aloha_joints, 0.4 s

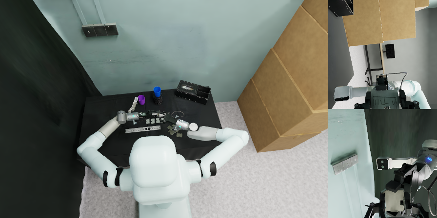R joints 75 59 -112 -104 -113 36 -5, 441 -29 241, 49 87 8, -87 49 -2, 30. L joints -61 43 78 -79 -136 47 -24, 448 -12 249, 6 -100 -7, -7 -7 99, 47. Camera -177 -25 1336, 52 -3 -85, -10 -100 -2
[-1.065, 0.743, 1.356, -1.377, -2.366, 0.829, -0.420, 0.67, 1.306, 1.023, -1.961, -1.823, -1.971, 0.626, -0.088, 0.43]

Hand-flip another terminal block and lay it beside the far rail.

[-1.066, 0.742, 1.356, -1.377, -2.364, 0.828, -0.417, 0.52, 1.306, 1.023, -1.961, -1.822, -1.971, 0.626, -0.087, 0.36]
